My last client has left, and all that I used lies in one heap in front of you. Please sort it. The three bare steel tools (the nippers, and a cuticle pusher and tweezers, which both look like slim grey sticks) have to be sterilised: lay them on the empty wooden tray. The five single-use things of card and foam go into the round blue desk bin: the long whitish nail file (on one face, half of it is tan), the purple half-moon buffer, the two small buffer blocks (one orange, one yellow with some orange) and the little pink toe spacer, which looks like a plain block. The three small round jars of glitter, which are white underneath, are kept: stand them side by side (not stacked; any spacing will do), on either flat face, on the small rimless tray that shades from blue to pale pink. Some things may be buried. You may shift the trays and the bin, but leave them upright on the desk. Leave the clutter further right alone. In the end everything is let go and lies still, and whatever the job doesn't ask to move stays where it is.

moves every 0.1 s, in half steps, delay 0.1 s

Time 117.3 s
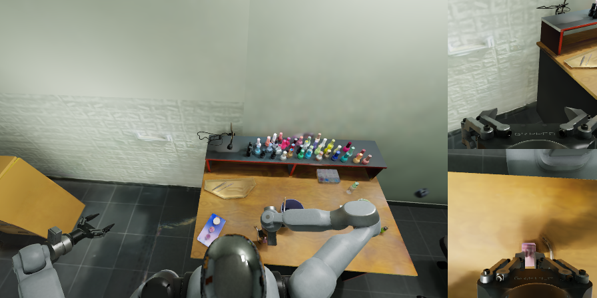C552 R548818341504600500400504504014e626699326 L357748352540557572588498452102e378720225

R498500500500500500487
R498484500
R500468500
R498446502
R500436502
R498440504e517484476
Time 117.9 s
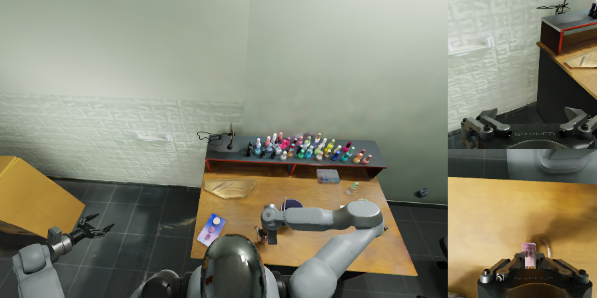C552 R548809341504600499400504504014e628696325 L357748352540557572588498452102e378720225

R500452504e516488478
R498474502
R500490504
hold
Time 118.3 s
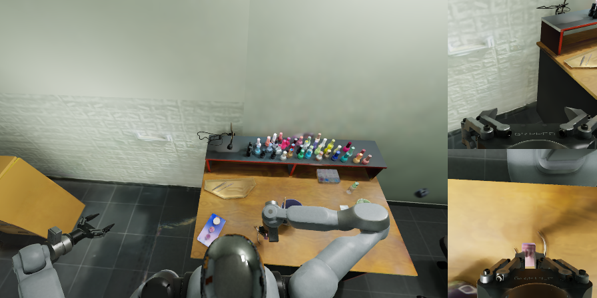C552 R548803341504600499400504504014e630693322 L357748352540557572588498452102e378720225

hold
R513476509
R524454519
R536426536
R543410541
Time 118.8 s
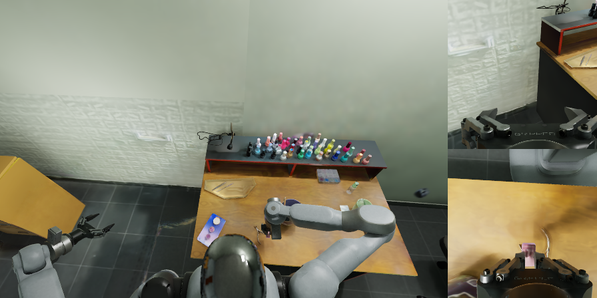C552 R553795343504600498400504503014e632691317 L357748352540557572588498452102e378720225

R550412552
R553420554
R552442550
R550460548
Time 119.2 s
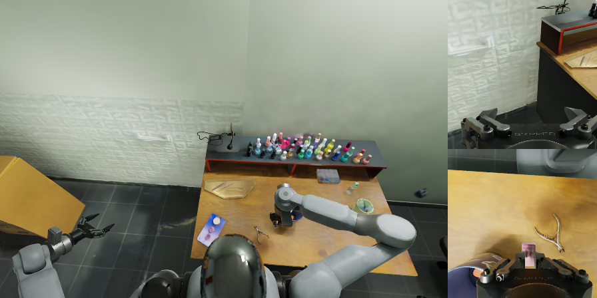C552 R561781351504600499400504503014e636686308 L357748352540557572588498452102e378720225

R552478544
R554484546e505486477
R556490546e504484481
R558494546
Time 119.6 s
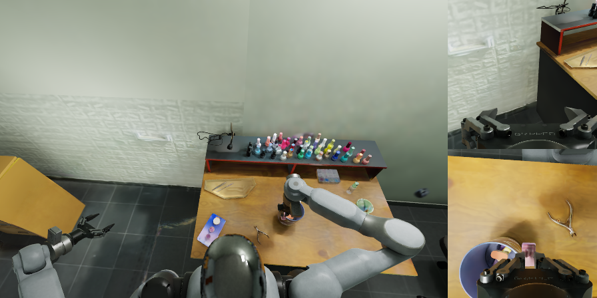C552 R571776359504600499400504502014e638685303 L357748352540557572588498452102e378720225

R558498546
R556498546
R549516539
R542532533e434336534
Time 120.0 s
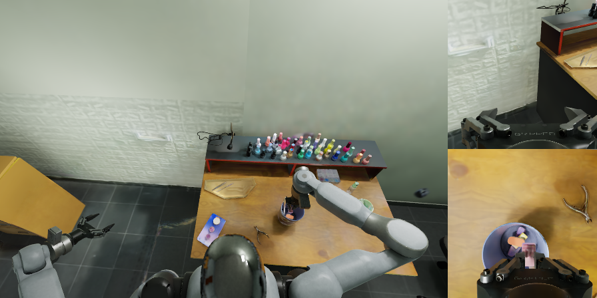C552 R581778369502600500400502504014e637679303 L357748352540557572588498452102e378720225

R536548514e444384537
R537558508499500494490e471462530
R514570496
R502568496
